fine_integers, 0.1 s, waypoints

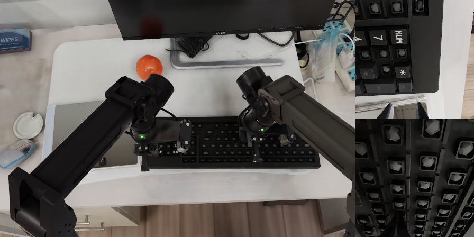R 317 -91 25, 0 24 -97, -100 2 0, 0. L 284 139 63, -6 1 -100, -100 2 6, 24. Camera 5 7 867, 40 7 -91, 0 -100 -8
31678,-9087,2467,-20711,21134,2572,0,28376,13881,6317,21709,-22210,-823,2361

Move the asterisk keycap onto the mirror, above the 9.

31556,-8697,1741,-20776,21068,2900,0,28524,12143,6191,21604,-22152,-966,2278
